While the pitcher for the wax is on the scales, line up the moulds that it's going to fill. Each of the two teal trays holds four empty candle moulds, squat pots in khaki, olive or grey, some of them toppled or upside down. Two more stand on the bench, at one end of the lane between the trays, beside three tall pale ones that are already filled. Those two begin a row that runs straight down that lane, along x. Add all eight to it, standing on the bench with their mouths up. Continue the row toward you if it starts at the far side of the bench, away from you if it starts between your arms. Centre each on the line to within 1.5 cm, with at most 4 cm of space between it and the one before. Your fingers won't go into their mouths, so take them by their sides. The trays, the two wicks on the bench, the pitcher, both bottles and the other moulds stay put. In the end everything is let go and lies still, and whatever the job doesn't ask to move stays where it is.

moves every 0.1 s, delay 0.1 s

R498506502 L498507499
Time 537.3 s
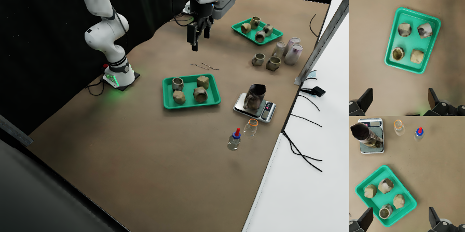C552 R515607412502600499445500417090e417550482 L643609629493600505433499426090e556550703

R496513504 L496513498500501499500
R492529509505505500500 L492530496502511495500
R488540513509510500500 L488541495504520491500
R484552515515517501500 L485552494509531487500
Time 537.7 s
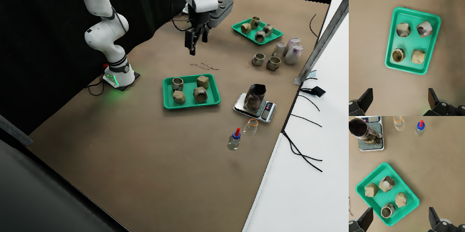C552 R512615414501600504441504420090e416550483 L641617627497600508425503434090e553549704

R483557517519521501500 L486555495512539486500
R483558519522522503500 L486555495516541486500
R484559516522522505500 L487554495519540487500
R485558518522521508500 L488553495522538489500
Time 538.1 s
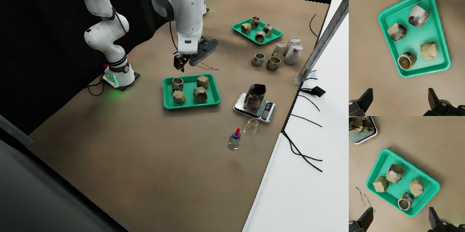C552 R505636421502596528421519441090e416550480 L635637625521596520405524480090e546548706

R485557518522521509500 L487554493524537490500
R484556518522520511500 L489554493528535492500
R484556517522519512500 L488553492530534493500
R484556517521517514500 L488552491533531494500
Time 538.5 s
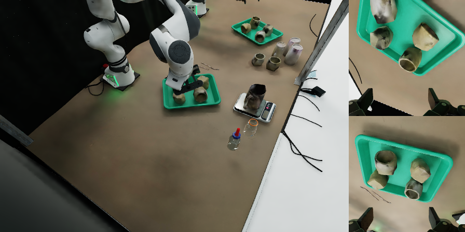C552 R497663430502580561404518480090e424556469 L628663623551578535420530552090e551551697

R485557517521516515500 L488552492534529495500
R489551516515511511500 L492550494526520496500
R493545513509506506500 L498546495517512497500
R498527509503502503500 L505530499508505499500
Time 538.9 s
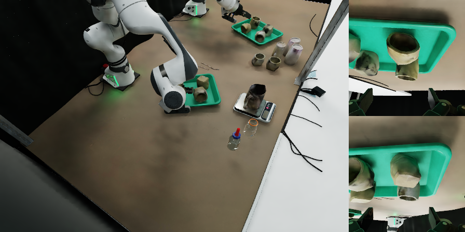C552 R491687437502561579400501502090e434566456 L622685621570558542446503584090e562559679

R500516507 L505518500
R502506502 L504503499
hold
hold
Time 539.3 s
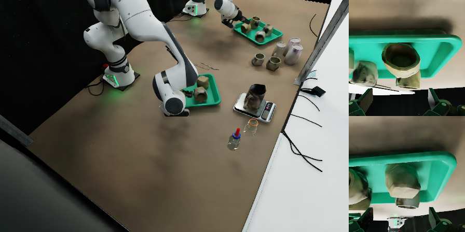C552 R490693439502560580400499503090e437569453 L624692621571556543448500586090e567564674

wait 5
R499509504 L504509502
R499518508 L508518504
R500529512 L512529506
R502532512 L513532506
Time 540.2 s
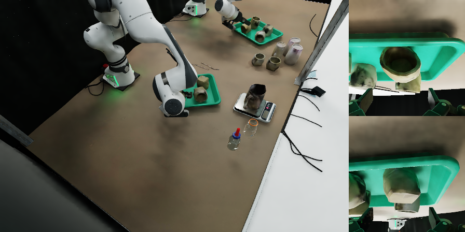C552 R490698441502560580400499503090e438570453 L626696622571556543449500586090e568566672

R502529511 L512528504
R501525509 L510525503
R501519507 L507518502
R502514505 L505514501
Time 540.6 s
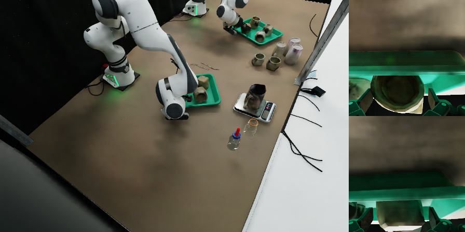C552 R490709446502560580400499503090e441574451 L630708625571556543449500586090e573571668

R502507503 L503507500
R501503501 L502504499
R501502500500500500460 L501503500500500500460
R500502501500500500460 L501503499500500500460
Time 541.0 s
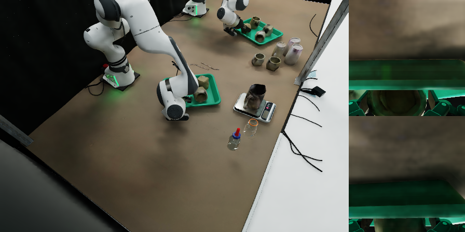C552 R490712447502560580400499503089e443576450 L631710625571556543449500586088e575573667

R500502501500500500460 L501502499500500500460
R501501500500500500460 L501501500500500500460
R501495500500500500460 L501498499500500500460
R501488500500500500460 L501494499500500500460
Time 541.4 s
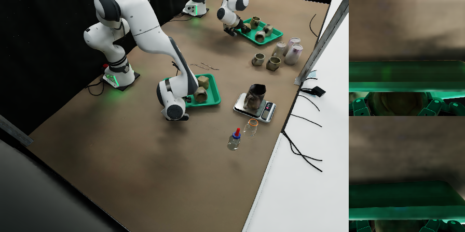C552 R490712447502560580400499503072e442575450 L631710625571556543449500586077e575573667

R501483500495500500460 L500480496
R499482500489500501490 L498468495
R498488500477500502490 L490463474489496500490
R499492501469500502490 L484467454477492500490
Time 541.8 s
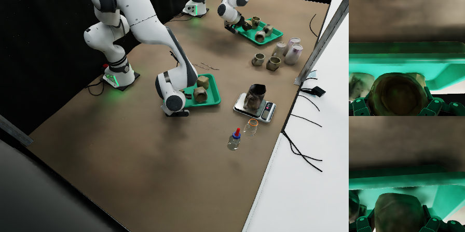C552 R491706446503569572400500504072e438568457 L631702622571557541448503585077e572569670

R499494500465499502490 L481479439465488503490
R499494499466500502490 L482489438458484504490
R500497493467500502490 L482497437455481507490
R500498493468500502490 L481498436457480509490
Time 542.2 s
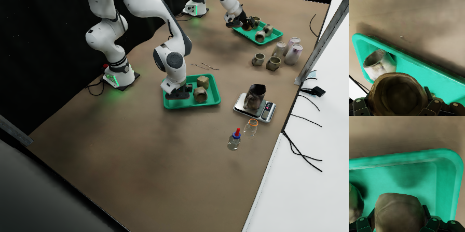C552 R492704444501595531400500503072e428555476 L624693596563576518432542560077e568564675

R501498494472500502490 L480498434458479512490
R501498494476500502490 L481499434459478514490
R500497492480501502490 L482501434461478517490
R501497492481501501490 L483501433462478518490
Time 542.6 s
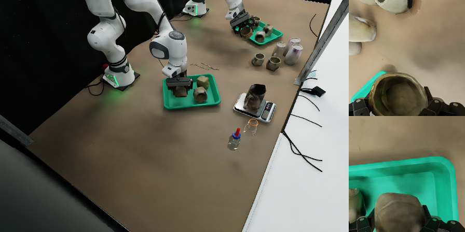C552 R493703443499600493400500503072e422552483 L615692568547587484412548502077e571566673

R501498494481500501490 L483501434465479521490
R501499494481500501490 L483501436467481521490
R501499496488501500490 L492501462481489513490
R502501495486500500490 L494506466489493507490
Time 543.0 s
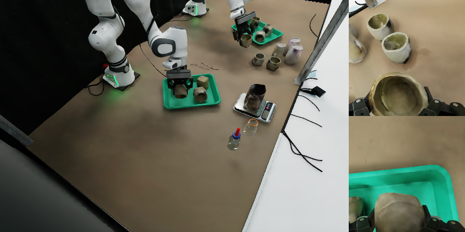C552 R493703441498595469400499504072e423552484 L608692543531583454409512460077e577575666

R501503494481500501490 L491509459490493508490
R503508496476500500490 L495514464493496505490
R505510498478500500490 L501519483
R503511496488500500490 L505507498
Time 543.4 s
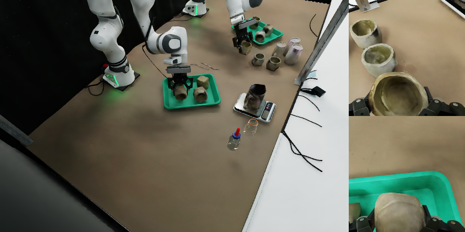C552 R493705440498584445400499503072e428553486 L605698530528580447412499453077e578584658

R503512497496500500490 L502497498
R502506496 L500498499
R502502497
R502500500500500499519
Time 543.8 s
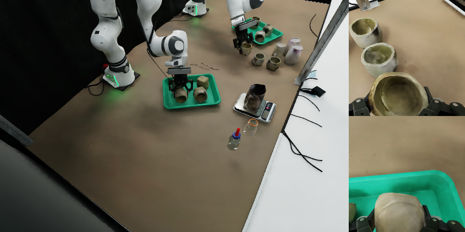C552 R493709439497580440400499504072e434556486 L606698530528580447412499453077e578585658

R502501499500500499519
R501501499500500500519
R500501498499500500512
R501500500
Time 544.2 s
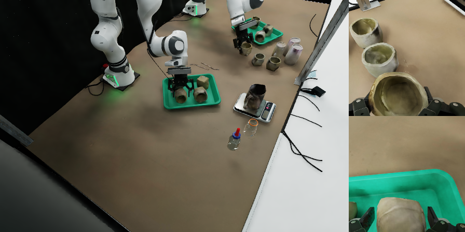C552 R493709439497580440400500504089e434556486 L606698530528580447412499453077e578585658

R501500501
R501494503505500500500
R501489504510500499500
R500484502517500499500
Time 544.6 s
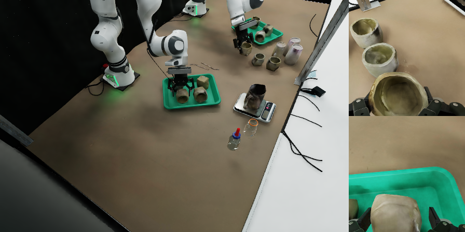C552 R494708441498583444400500504090e433555486 L606698530528580447412499453077e578585658

R498487501521500499500
R499491502522500500500
R500492501519500500500
R500493504517500500500
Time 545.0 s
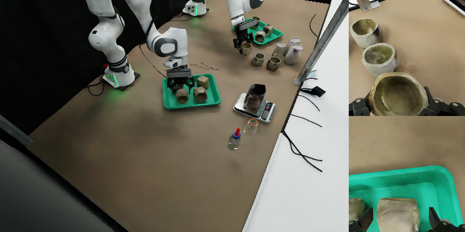C552 R494703441499595469400500504090e423552484 L606698530528580447412499453077e578585658

R500492503517500500500
R500491502518500500500
R500490502519499500500
R502488502523499499500
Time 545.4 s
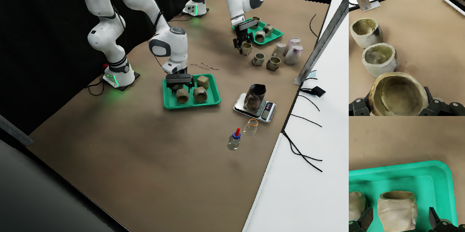C552 R493700442499600493400499504090e420551484 L606698530528580447412499453077e578585658

R501487500527500499500
R503486498527500498500
R503487497525499499500
R502491499515499499500
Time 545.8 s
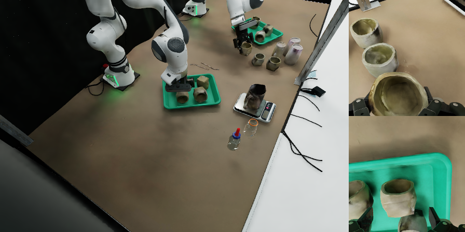C552 R493694442501596529400500504090e422552480 L606698530528580447412499453077e578585658

R502493498507500500500
R501497501
R501499502
hold
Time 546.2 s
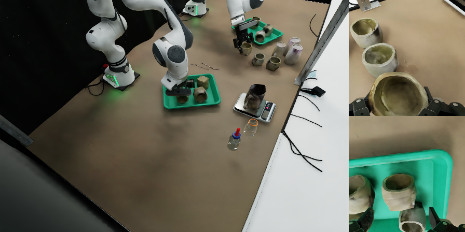C552 R494692441501592539400499504090e424553477 L606698530528580447412499453077e578586658

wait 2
R501503500501499500500 L501508500
R502506499 L501516499
R504512498503498500500 L502525498
R504515497504498499500 L503526496
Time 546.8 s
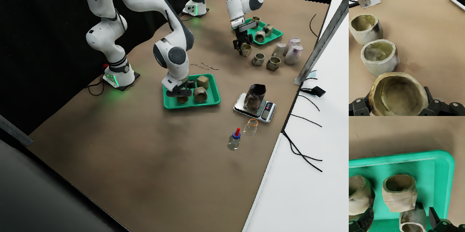C552 R494694441500592540400499503090e426554476 L606703530528580447412500453077e579588656

R504523499503499500500 L503521496
R502529502502499500500 L503516496
R502530505 L502508497
R502526504 L501504498
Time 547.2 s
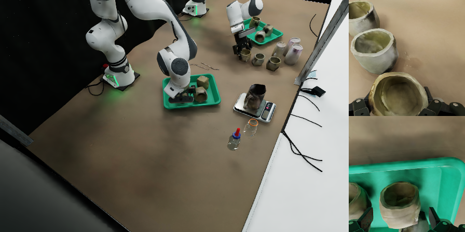C552 R495704442499590543400499501090e433558472 L608711529528580447412500453077e580594653

R501517501 L500502499499501500514
R501512502 L500502499499501500513
R501507500 L500502499499500500513
R500504500 L500501499500500500507
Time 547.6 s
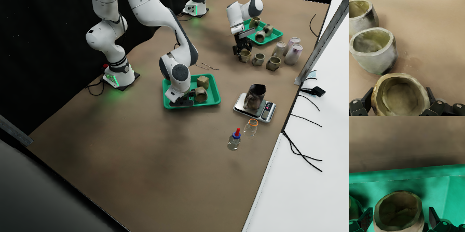C552 R495711443499590544400499501090e437561470 L608712529528580446412499453086e580594653

R501501499500500499460 L498497502
R500501500500500499460 L498494505
R500501500500500500460 L494480515
R500501500500500500460 L492469524
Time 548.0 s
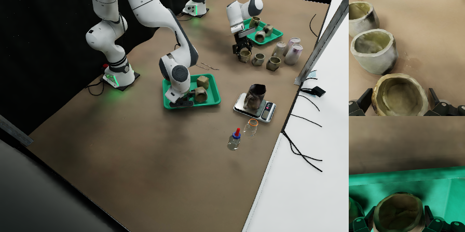C552 R495711443500590544400500501078e438562469 L608710530528580446412499453090e579594653

R500497500499500500460 L498460542501497502500
R500494500499500500460 L506459554502495505500
R502480503500500500460 L517471564505490511500
R504469506 L525480565506485516500
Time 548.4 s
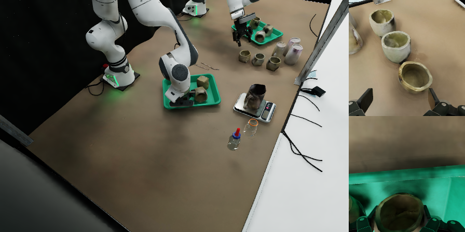C552 R496710443500590543400500501072e436560471 L608693547527581449415496448090e576575667

R516458520498498501490 L527489566508483517500
R526457533495495501490 L526488565508483516500
R537466547490492502490 L525488565509482514500
R538475547486490502490 L525489564508481514500
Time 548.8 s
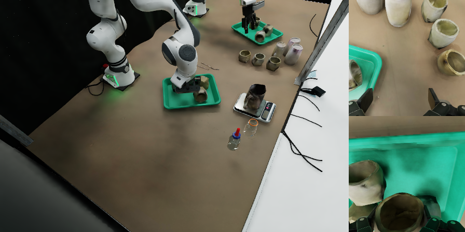C552 R503696450499591541400500497072e430555477 L619688571520590462431485429090e579564684

R540485545481488500490 L525492564508480513500
R542486546479488498490 L526494564509480513500
R542488547477489497490 L526496564510480511500
R543489545477489496490 L527497562510480510500
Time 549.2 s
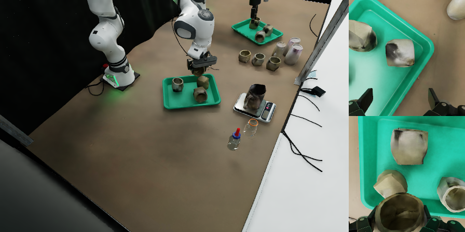C552 R522687474495599512402498478072e429553488 L632685602510598481463486408090e574556698

R545493544475489493490 L528498562510480509500
R546496545474489492490 L529499562510480508500
R546500546473489490490 L526505554507486505500
R548500545473489488490 L522511546504492503500
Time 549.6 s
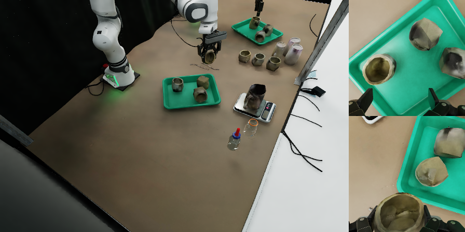C552 R540684495507597477408498462072e435556497 L644685629501600497492497400090e572555702

R549502544473488486490 L512516526501497501500
R549503544473488484490 L506517510
R549504546474489482490 L500511498
R550504546474489480490 L500504499
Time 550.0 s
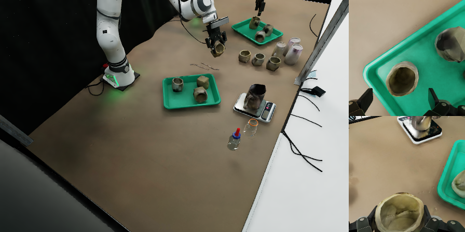C552 R559685516533578447416498446072e448566510 L648690639499600500497500400090e575556704

R550504546475489480490 L502499501
R550503546477490480490
R545506540485493486490
R540510535492496492490
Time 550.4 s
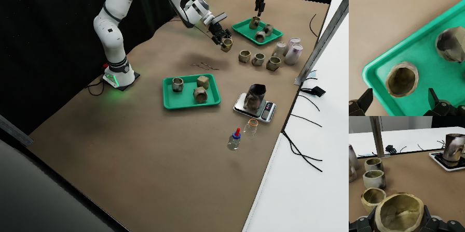C552 R578689536559545433425500434072e458584528 L649691639500600500497500400090e575556704

R527510517497499497490
R516510506
R504506500
R502499500
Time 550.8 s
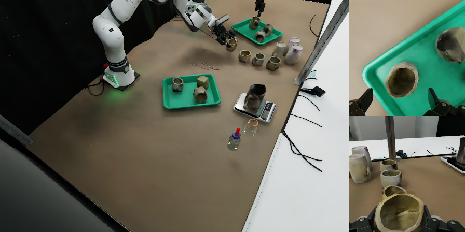C552 R587694543562539432427500432072e463597534 L649691639500600499497499400090e575556704

R501496500
R501498500
R500498499
hold
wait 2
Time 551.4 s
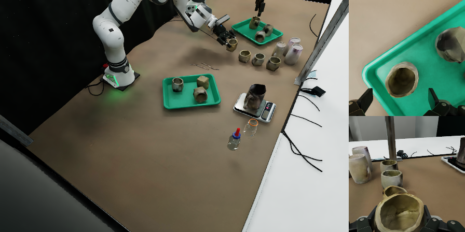C552 R587694543562539432427500432072e463598534 L649691639500600499497499400090e575556704

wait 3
R502508499 L500510500
R503516498 L499520500
R505525497 L500532499
R507527498 L501535498
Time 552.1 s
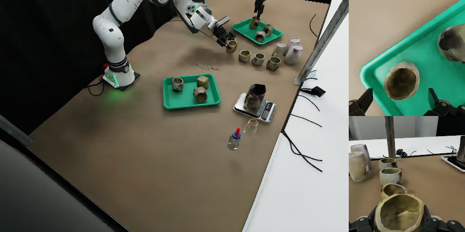C552 R587698542562539432426499432072e464600535 L648696639499600499497499400090e578557703

R507521499 L502532499
R506516499 L502527499
R504509500 L503519499
R503506500 L502515499
